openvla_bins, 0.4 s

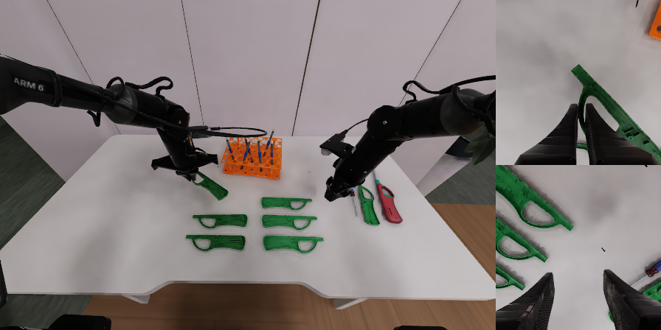R 233 69 483, -10 64 76, 75 -46 48, 46. L -164 32 528, -4 58 81, 99 -9 12, 5. Camera 479, 1 -71 -70

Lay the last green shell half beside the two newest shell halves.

128 128 128 128 128 128 119 150 160 123 128 61 63 0
